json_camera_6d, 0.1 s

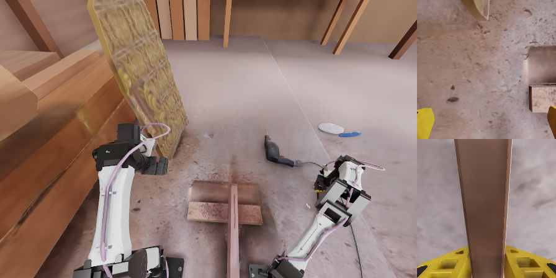R 588 274 841, -1 68 73, 92 29 -26, 24. L -225 107 619, 0 28 96, 100 4 -1, 94. Camera 842, 1 -69 -72
{"right": {"position": [0.588, 0.274, 0.841], "rotation": [0.394, -0.667, 0.632, 0.919, 0.295, -0.262], "gripper": 0.024}, "left": {"position": [-0.225, 0.107, 0.619], "rotation": [0.047, -0.958, 0.282, 0.999, 0.045, -0.013], "gripper": 0.094}}

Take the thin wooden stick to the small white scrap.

{"right": {"position": [0.587, 0.284, 0.848], "rotation": [0.383, -0.656, 0.650, 0.923, 0.293, -0.248], "gripper": 0.012}, "left": {"position": [-0.225, 0.107, 0.619], "rotation": [0.047, -0.958, 0.282, 0.999, 0.045, -0.013], "gripper": 0.094}}
